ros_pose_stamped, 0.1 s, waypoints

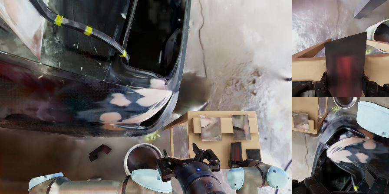R 349 -92 1398, 46 15 -88, -30 95 0, 80. L 332 -493 901, 11 1 -99, -7 100 1, 60. Camera 339 38 2003, 23 -3 -97, 12 -99 6
right_pose: {position: {x: 0.3486, y: -0.0915, z: 1.3981}, orientation: {x: -0.146, y: 0.957, z: 0.038, w: 0.246}}
right_gripper: {position: 0.0803}
left_pose: {position: {x: 0.3316, y: -0.4935, z: 0.9007}, orientation: {x: -0.035, y: 0.998, z: 0.005, w: 0.054}}
left_gripper: {position: 0.0601}

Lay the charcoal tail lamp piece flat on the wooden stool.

right_pose: {position: {x: 0.3479, y: -0.0925, z: 1.3974}, orientation: {x: -0.147, y: 0.957, z: 0.039, w: 0.245}}
right_gripper: {position: 0.0801}
left_pose: {position: {x: 0.3315, y: -0.4924, z: 0.8974}, orientation: {x: -0.035, y: 0.998, z: 0.007, w: 0.054}}
left_gripper: {position: 0.0206}
